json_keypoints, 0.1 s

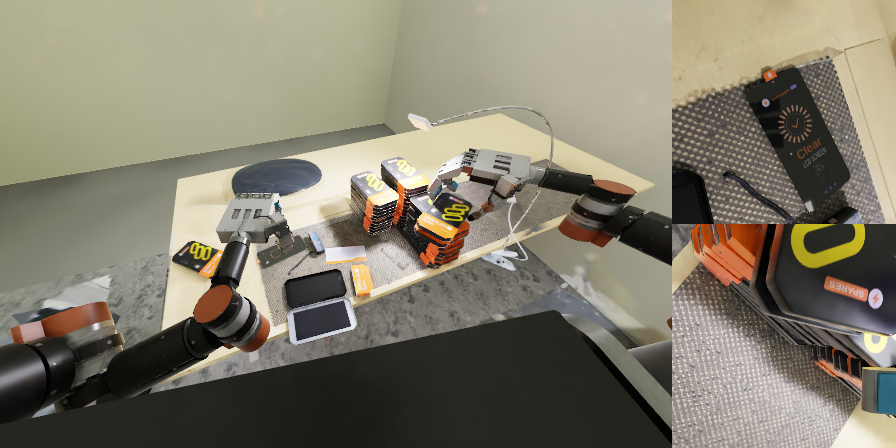R 538 -455 196, 1 2 -100, -96 -26 -2, 77, tips -99 -47 146, -132 -158 144, -101 -170 142, -52 -152 132. L 553 76 151, 2 1 -100, 93 38 2, 112, tips -103 46 145, -138 176 141, -110 194 139, -78 205 138. Base. Head -11 49. Camera 125 -14 648, 67 -12 -74, -18 -98 0
{"right": {"points": [537.0, -456.6, 316.3, 585.0, -442.0, 197.1, 491.9, -467.4, 195.6], "thumb": [-99.1, -46.8, 145.8], "index": [-131.5, -157.5, 144.5], "middle": [-100.9, -170.4, 142.1], "ring": [-52.0, -151.7, 132.4]}, "left": {"points": [550.3, 75.7, 271.2, 613.9, 101.3, 152.7, 491.6, 51.4, 149.9], "thumb": [-102.8, 45.8, 144.6], "index": [-138.2, 176.5, 140.8], "middle": [-110.1, 194.3, 139.1], "ring": [-77.9, 205.1, 137.8]}, "base": [0.0, 0.0, 0.000], "head": [-0.199, 0.848]}

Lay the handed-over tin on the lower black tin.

{"right": {"points": [536.8, -457.5, 330.2, 582.0, -443.5, 210.9, 494.0, -467.4, 209.6], "thumb": [-98.8, -46.9, 145.8], "index": [-131.6, -157.6, 144.5], "middle": [-100.9, -170.3, 142.1], "ring": [-51.8, -151.4, 132.3]}, "left": {"points": [550.1, 75.6, 271.1, 615.9, 101.9, 152.6, 489.4, 50.5, 149.7], "thumb": [-102.8, 46.2, 144.4], "index": [-138.1, 176.3, 140.8], "middle": [-110.0, 194.1, 139.1], "ring": [-77.8, 204.8, 137.9]}, "head": [-0.200, 0.848]}
